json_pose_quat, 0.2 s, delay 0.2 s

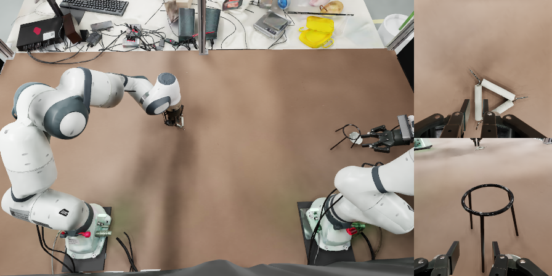R 318 -747 94, 14 82 -55, 97 -22 -8, 46. L 470 159 34, -1 0 -100, 85 -53 0, 21. Camera -146 28 1152, 42 -2 -91, -3 -100 1
{"right": {"position": [0.318, -0.747, 0.094], "rotation": [0.322, -0.700, -0.535, -0.346], "gripper": 0.046}, "left": {"position": [0.470, 0.159, 0.034], "rotation": [0.001, -0.875, -0.484, 0.003], "gripper": 0.021}}

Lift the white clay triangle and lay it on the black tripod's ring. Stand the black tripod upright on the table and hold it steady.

{"right": {"position": [0.331, -0.727, 0.083], "rotation": [0.315, -0.704, -0.525, -0.361]}, "left": {"position": [0.471, 0.158, 0.021], "rotation": [0.000, -0.875, -0.484, 0.002]}}
